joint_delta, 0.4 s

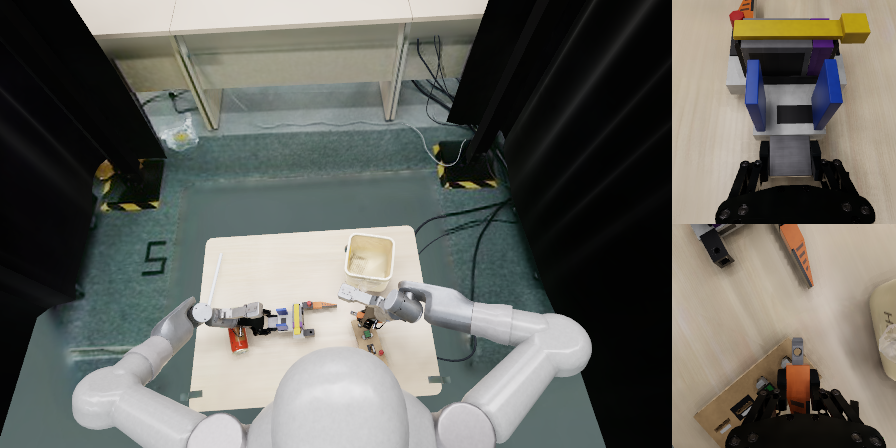R joints 86 54 -110 -120 84 49 -7, 332 -90 115, 15 36 -92, 89 -45 -2, 20. L joints -72 61 120 -79 -49 -23 -46, 351 212 27, 1 -77 -64, -100 -2 1, 36. Camera 48 -8 1299, 46 -1 -89, -6 -100 -2

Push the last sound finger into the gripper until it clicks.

R496397491539431466574480 L500500500500500500500464
